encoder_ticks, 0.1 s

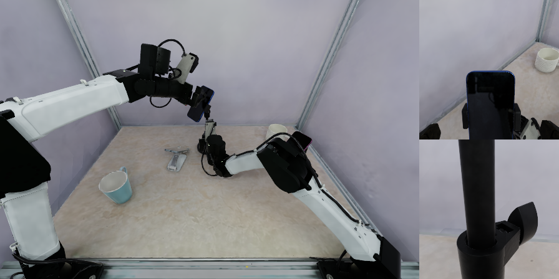R joints 46 154 106 49 36 -1, 541 14 103, 99 16 0, 16 -99 0, 16. L joints -35 111 112 -23 1 8, 479 61 345, 74 -55 -39, -63 -76 -13, 92. Camera -84 1 575, 77 0 -64, 0 -100 0
2576,3802,3251,2606,2463,2041,16,1648,3311,3324,1782,2057,2144,92

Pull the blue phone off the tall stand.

2579,3803,3249,2602,2463,2037,0,1651,3320,3332,1777,2066,2143,92
